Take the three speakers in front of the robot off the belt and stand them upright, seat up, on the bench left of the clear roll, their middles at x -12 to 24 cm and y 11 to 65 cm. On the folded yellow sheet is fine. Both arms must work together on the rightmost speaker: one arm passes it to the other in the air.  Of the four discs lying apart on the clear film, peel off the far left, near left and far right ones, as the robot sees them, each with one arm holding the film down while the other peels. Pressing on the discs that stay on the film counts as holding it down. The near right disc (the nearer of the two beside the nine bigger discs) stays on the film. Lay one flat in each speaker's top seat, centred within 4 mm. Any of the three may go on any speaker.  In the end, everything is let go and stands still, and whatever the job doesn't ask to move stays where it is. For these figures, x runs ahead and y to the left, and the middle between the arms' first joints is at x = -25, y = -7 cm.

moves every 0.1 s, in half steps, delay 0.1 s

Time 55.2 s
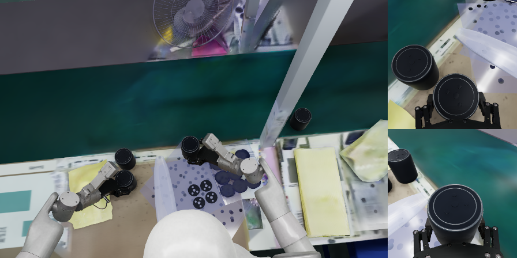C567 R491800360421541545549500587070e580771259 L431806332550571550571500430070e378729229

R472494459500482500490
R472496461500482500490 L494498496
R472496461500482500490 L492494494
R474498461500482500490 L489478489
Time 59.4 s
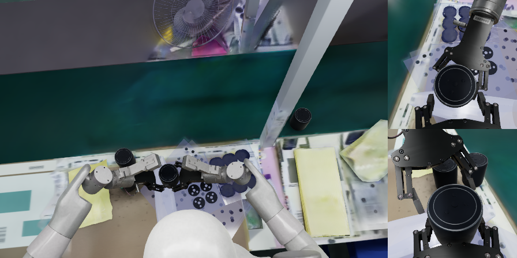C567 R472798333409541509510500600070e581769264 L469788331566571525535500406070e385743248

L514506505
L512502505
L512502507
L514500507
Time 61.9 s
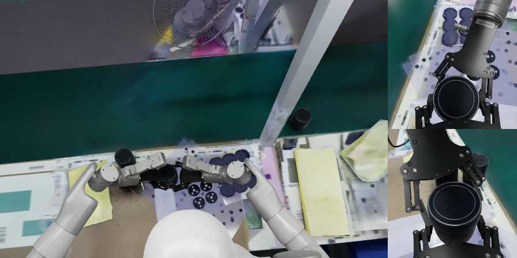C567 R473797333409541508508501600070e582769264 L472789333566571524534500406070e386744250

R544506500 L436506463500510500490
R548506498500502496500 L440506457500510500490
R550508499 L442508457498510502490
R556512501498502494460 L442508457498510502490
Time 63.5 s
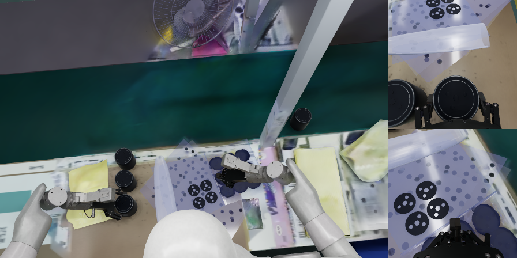C567 R517810337426565515520500598000e604757256 L433805309570571507509500400070e376725235

R518508501 L500506500500500500514
R508504500
Re494506494
hold
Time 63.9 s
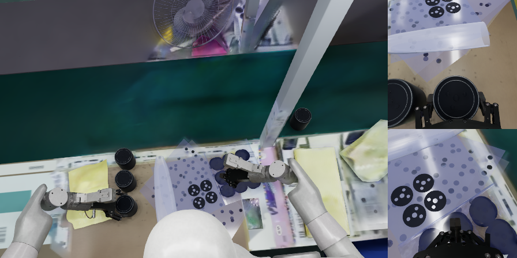C567 R520811337428568515520500598000e605756256 L433806309570571506509500400070e377726235

hold
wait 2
L496496500
L492492500
L486474499
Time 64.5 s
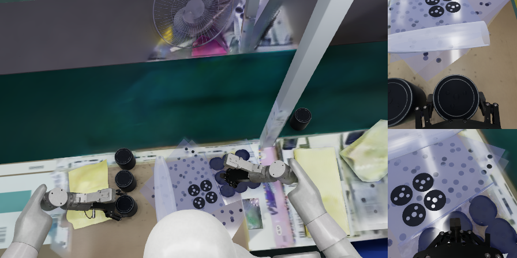C567 R520811337428568515521500598000e604757256 L433806309570571506509500400070e376725235

L482460499
L488472499
L494476498
L498472496
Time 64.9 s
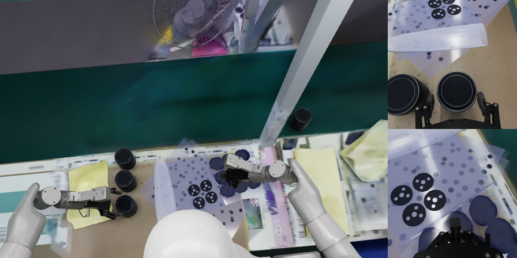C567 R520811337428568515521500598000e604757256 L430800309570571507509500400070e375721234

L494472498
L496478496e494472502
L498482498e496474504
L498486500
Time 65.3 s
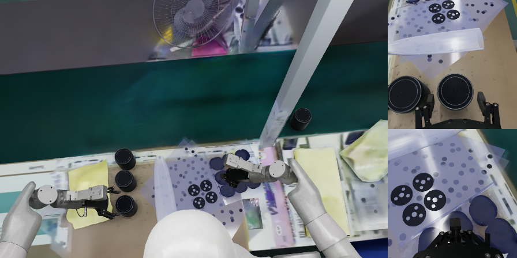C567 R520811337428568515521500598000e604757256 L429795309570571507510500400070e374716234

L500486500
L500484498
L500484500
L500484500
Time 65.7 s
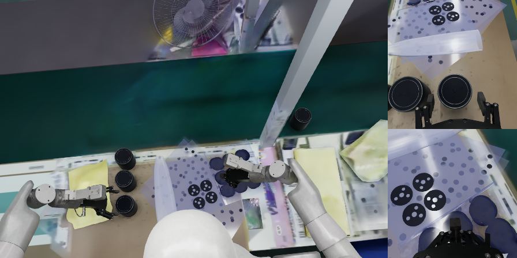C567 R520811337428568515521500598000e604757256 L429793309570571507509500400070e374713234

L500490500
L500496500
hold
hold
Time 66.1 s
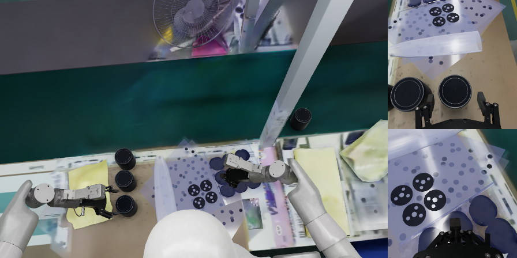C567 R520811337428568515521500598000e604757256 L429791309570571507509500400070e374712234

R500506502 L512500503500502504483
R502514502 L522502505500504506483
R500522500 L548506510501508510488
R500526502 L563512515501512516500
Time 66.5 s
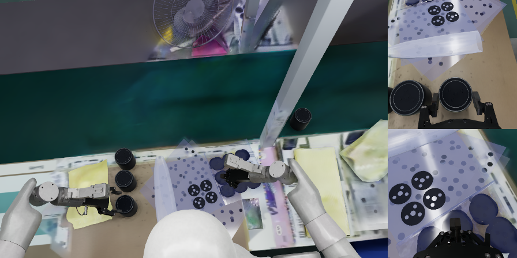C567 R521813337428568515521500598000e604757256 L432792309567574505508500400055e374715235

R500518502 L550502511502510508500
R500508502 L549502513502508508500
R500504502 L557512515501510518500
R498506502 L579508516501514516500
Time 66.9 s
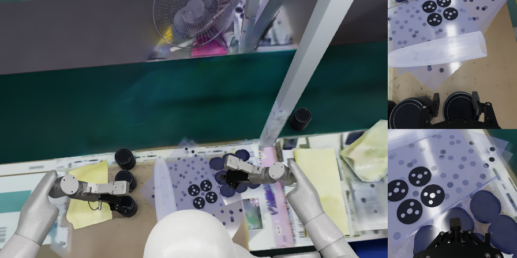C567 R521817337428568515521501598000e603758256 L441795312559581501501500400054e376724240

R498506500 L575508518501514514500e521542563
L575510518503514516500e522530571
R500504500 L569510520503512518500
L573510516503514518500
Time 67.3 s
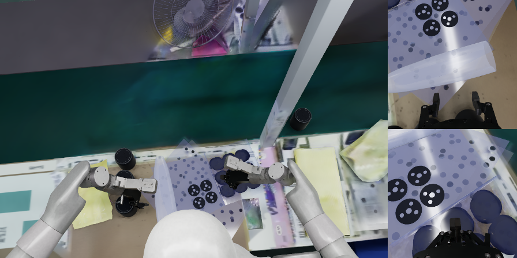C567 R521817337428567515521500598000e603758256 L455798315547588497493500400054e381733253

R500504500 L573512516503516518500
R500504500 L565510513503514516500e534500582
R500504500 L561514517505514518500e538488586
R500504500 L561518517507516524500
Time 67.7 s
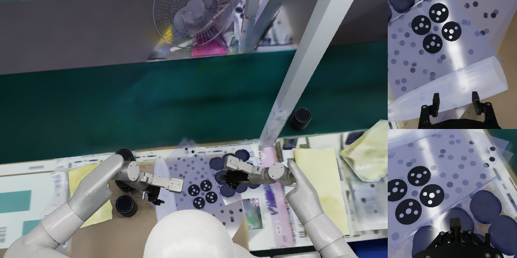C567 R521817337428567515521500598000e603758256 L469801318535594495483501401054e389738268

R500504500 L555514513505514518500
R500504500 L554516511505514516500
R500504500 L557522517507516522500e566472585
R500504498 L554514511505514518500e558462577
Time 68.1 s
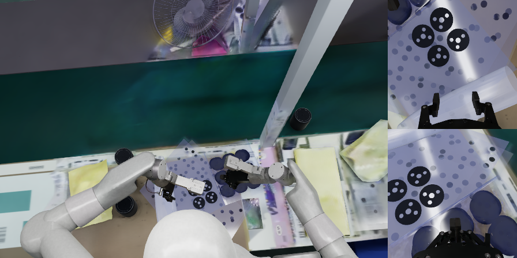C567 R521817337428567515521500598000e603758256 L480805321520598496474501404054e400737283

R500504498 L539514516505512518500
R500504498 L537522512505512516500
R500504498 L540522508505512514500
R500504498 L524514505501506510500e538470536
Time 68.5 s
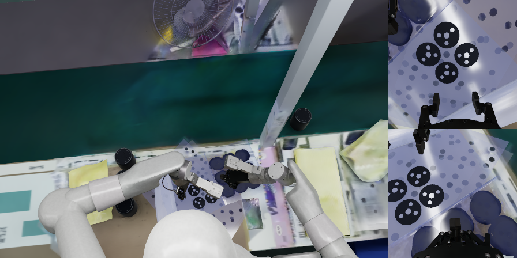C567 R521817338428567515521500598000e602758256 L489808324508600498465501406054e412733296

R500504498 L518514505502504506500e531466530
R500504498 L509514511504504508500
R500504498 L512516503502504506500
R500504498 L510514503
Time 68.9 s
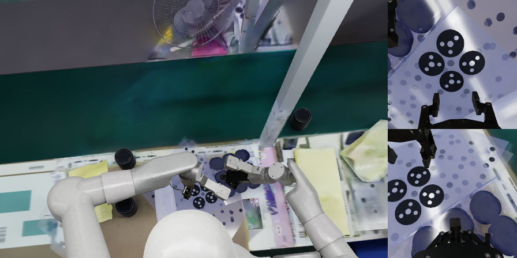C567 R521817338428567515521500598000e602758256 L493811325502600499462500408054e419729301

R500504498 L508512502502502504500e521476517
R500504498 L506510500e519468519
L500506506
L498512504
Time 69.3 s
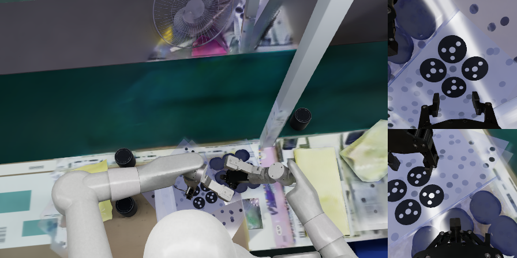C567 R521817338428567515521500598000e602758256 L495813325501600500461500408054e423726303

L502514500
L502510498e508490506
L500506498e506488506
hold
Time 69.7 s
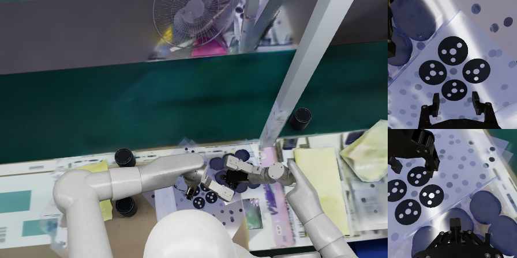C567 R521817338428567515521500598000e602758256 L495815325501600500461500408054e424725304

hold
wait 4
L500506500
L500512500
L500510498
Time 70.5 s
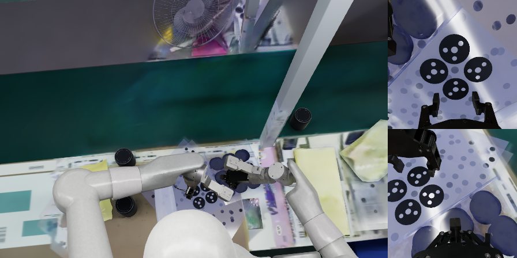C567 R521817338428567515521500598000e602758256 L495816326500600501461501408054e424725304

L500510498
L500512498e508492504
L498512498e508490504
L498510502
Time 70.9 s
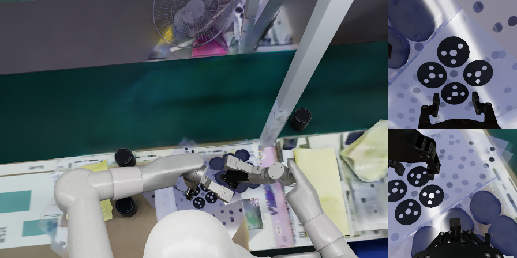C567 R521817338428567515521500598000e602758256 L495818325501600500461500408054e424725304

L500512500
L500510498
L500508498
L500506498
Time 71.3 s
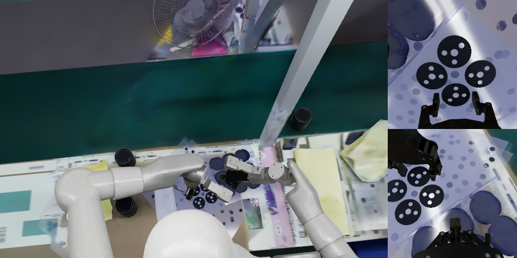C567 R521817338428567515521500598000e602758256 L495820326500600500461500408054e425725305

L500506498
L500506498
L500508498
L500508498
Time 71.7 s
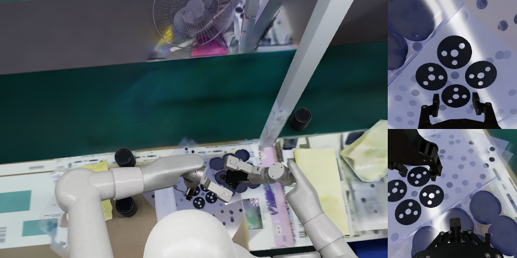C567 R521817338428567515521500598000e602758256 L494820326500600500461500408054e425725304

R500504498 L500500500
R500504498
R500504498 L500498500
R500504498
R500504498 L500500500
R500504498 L500502498
R500504498 L500502498500500500485
R500504498 L500502500500500500485
R500504498 L500502500500500500490
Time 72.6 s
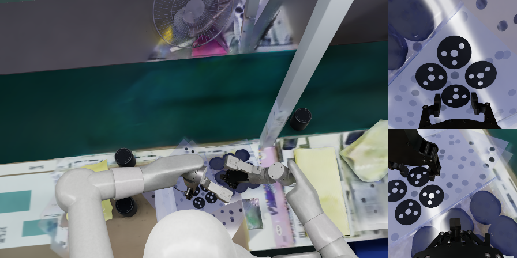C567 R521817338428567515521500598000e602758256 L495820326500600500461500408047e425725304

R502504498 L500502500500500500494
R502504498 L500502500500500500494
R500504498 L500502500500500500494
R500504498 L500496500500500500504
R502504498 L498492500
R502504498 L496476500
R500504498 L492464498
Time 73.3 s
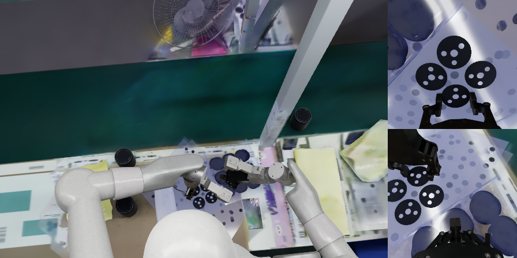C567 R521817338428567515521500598000e602758256 L494819326500600500460500408045e424724304

R500504498 L476442495
R502504498 L462424490500496500500
R502504498 L448436491502492500500
R500504498 L441456487500492500500e441454481
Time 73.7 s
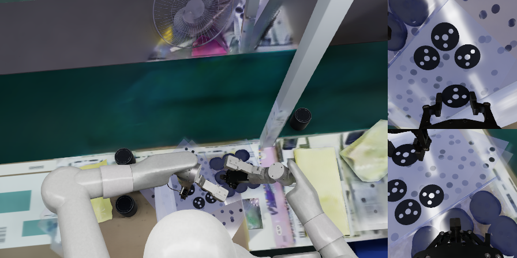C567 R521817338428567515521500598000e602758256 L489808324500600500462500408045e417717303

R500504498 L439466483498492500500e443456477
R502504498 L435472487502494500500
R502504498 L433478483502492500500
R500504498 L431480482500490500500
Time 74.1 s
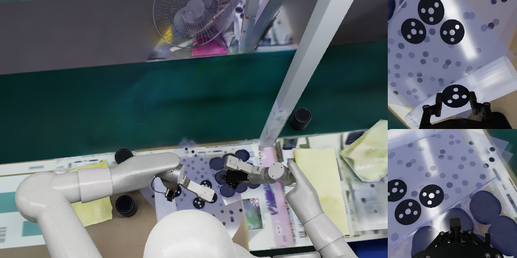C567 R521817338428567515521500598000e602758256 L476802320500600500467500406045e406710298

R500504498 L456484490500494500500
R502504498 L455484488500494500500
R502504498 L443482483500494500500
R500504498 L431480482500490500500e450466451
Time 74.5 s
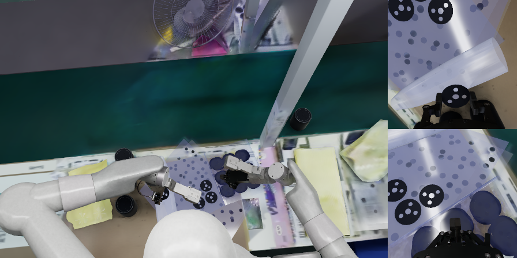C567 R521817338428567515521500598000e602758256 L465799318500600500471501404045e396707291

R500504498 L457486488500494500500e472472468
R502504498 L452488490500496502500
R502504498 L441490483500494500500
R500504498 L429488482500490500500
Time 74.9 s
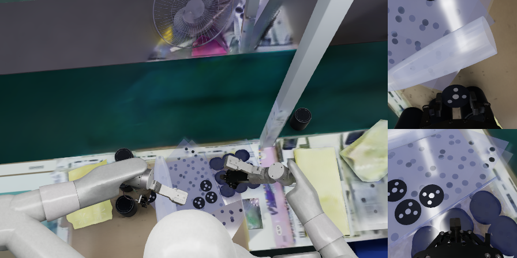C567 R521817338428567515521500598000e602758256 L454796315500600500476500403045e389703283

R500504498 L457492488
R502504498 L462496490
R502504498 L459498488500498500500
R500504498 L457498488500494500500
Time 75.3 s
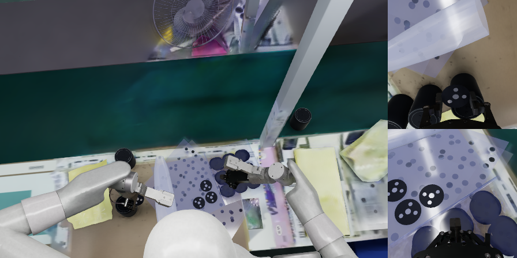C567 R521817338428567515521500598000e602758256 L444795312500600500479500402045e382701273

R500504498 L466498490
R502504498 L474500491500496500500
R502504498 L480500493
R500504498 L484498495e495488488
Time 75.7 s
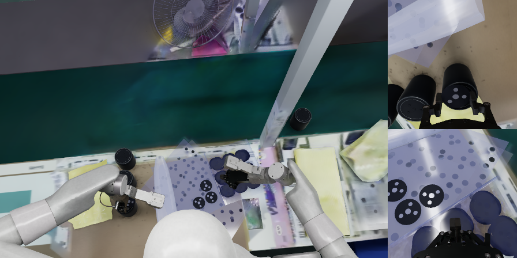C567 R521817338428567515521500598000e602758256 L437795310500600501482501402045e379700267

R500504498 L486498495e497486490
R502504498 L486498495
R502504498 L486498495
R500504498 L486498495500498500500
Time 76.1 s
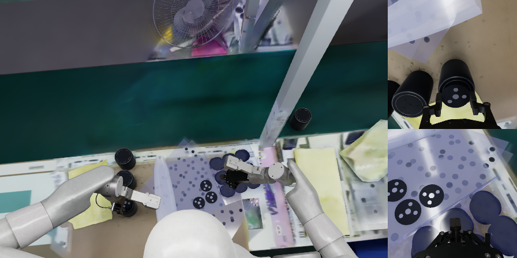C567 R521817338428567515521500598000e602758256 L434795309500600501482501402045e378699264

R500504498 L492498496
R502504498 L498498498
R500504498
R500504498
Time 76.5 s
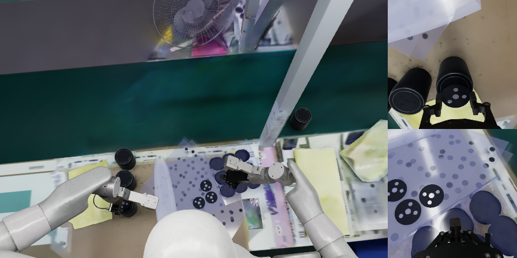C567 R521817338428567515521500598000e602758256 L433795309500600501483501401045e377699262

R500504498
R500504498
R502504498
R500504498
R500504498
R502504498 L500508500
R500504498 L500514500
R500504498 L498514498
R500504498 L498514500
R500504498 L498514500
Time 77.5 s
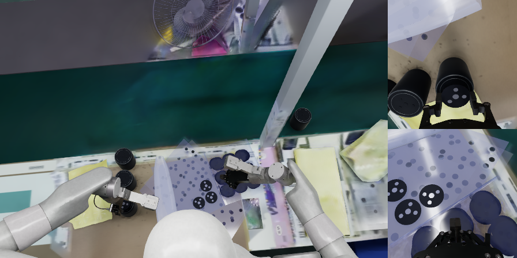C567 R521817338428567515521500598000e602758256 L433797309500600501483501401045e377699263

R500504498 L500516500
R500504498 L500512500
R500504498 L498508500
R500504498 L498506500
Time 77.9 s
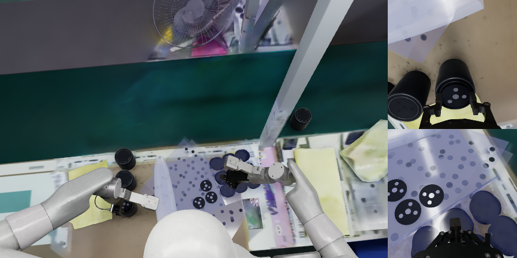C567 R521817338428567515521500598000e602758256 L433799309500600501483501401045e378700264

R500504498 L500506500
R500504498
R500504498
R500504498
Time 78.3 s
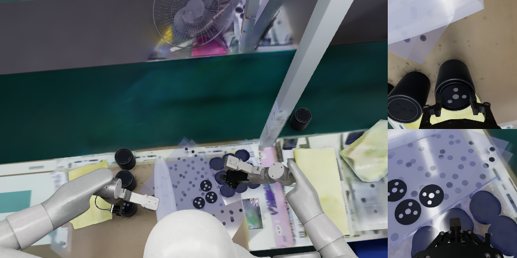C567 R521817338428567515521500598000e602758256 L433800309500600501483501402045e378700264

R500504498
R500504498
R500504498
R500504498
R500504498 L498500500500500500514
R500504498 L498500500500500500508
R500504498 L500500500500500500505
R500504498
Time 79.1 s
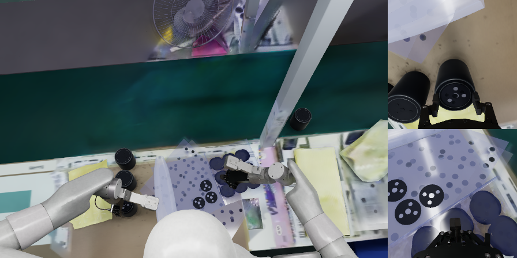C567 R521817338428567515521500598000e602758256 L432800309500600501483501401054e378700264

R500504498
R500504498
R500504498 L502492500
R500504498 L502486500
R500504498 L522478503
R500504498 L542476504500504500500
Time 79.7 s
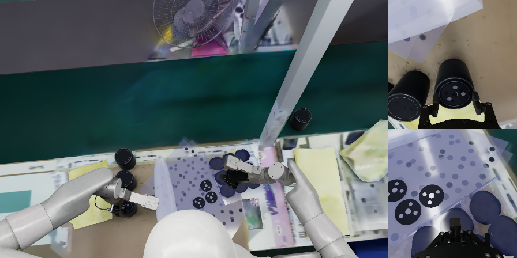C567 R521817338428567515521500598000e602758256 L433798309500600500483500401054e378700265

R500504498 L562484505500508500500
R500504498 L572494506500508500500
R500504498 L570500502500510498500
R500504498 L568504502500510498500
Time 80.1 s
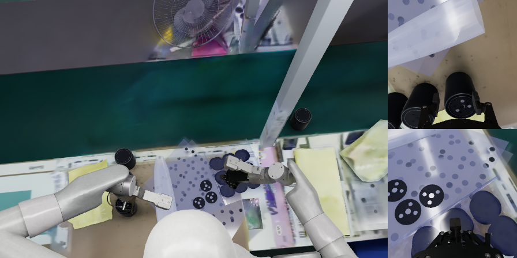C567 R521817338428567515521500598000e602758256 L445796310500600501479501402054e383699274

R500504498 L570508502498508500500
R500504498 L572510502498508500500
R502504498 L572514504500508500500
R500504498 L572518502500508500500
